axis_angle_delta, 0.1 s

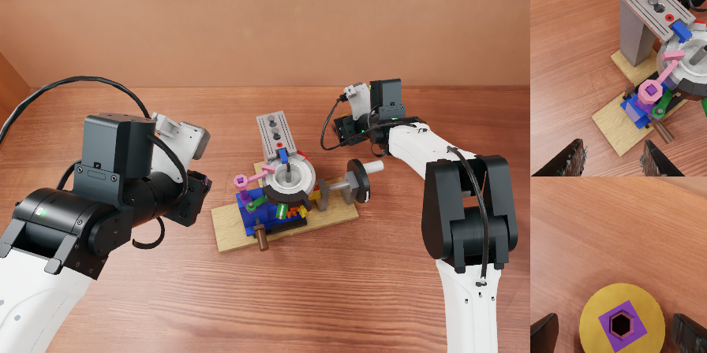R 620 -125 28, 63 32 -71, 44 -90 0, 70. L 313 160 276, 61 -23 -76, -38 -93 -1, 36. Camera 54 8 754, 49 8 -87, 5 -100 -6

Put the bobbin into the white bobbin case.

right position: 0.0 0.0 0.0; gripper: 6.6
left position: 0.0 0.0 0.0; gripper: 3.7
